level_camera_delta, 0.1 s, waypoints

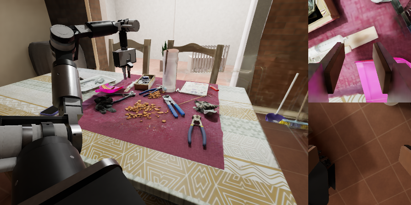R 539 230 -290, 19 96 22, 65 4 -76, 74. L -171 290 905, 1 100 4, -59 4 -81, 27. Base. Head 50 28. Camera 387, 0 46 89, 100 0 0

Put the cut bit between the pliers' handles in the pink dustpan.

R500500500 L637527461496525501499 B500500496 E499500
